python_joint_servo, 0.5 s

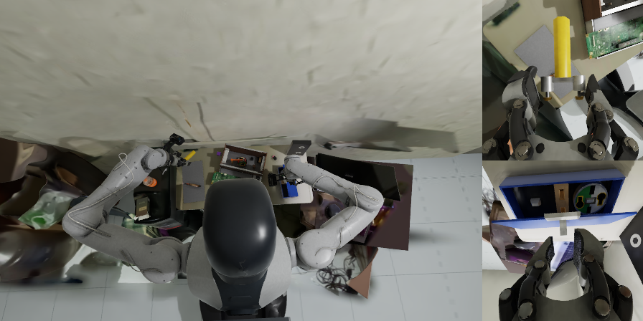R joints -4 -30 -15 -109 -33 -36 71, 346 -288 68, 1 -12 -99, 100 7 0, 25. L joints -26 -23 33 -101 -16 -6 -49, 434 272 199, 20 -37 -91, -51 -83 23, 59. Camera 70 -22 1280, 31 0 -95, -5 -100 -2
right.servo_j([-0.065, -0.523, -0.254, -1.899, -0.578, -0.637, 1.246])
right.gripper.move(0.025)
left.servo_j([-0.447, -0.396, 0.579, -1.759, -0.286, -0.103, -0.861])
left.gripper.move(0.059)

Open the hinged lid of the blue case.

right.servo_j([-0.036, -0.555, -0.332, -1.863, -0.611, -0.616, 1.188])
left.gripper.move(0.018)
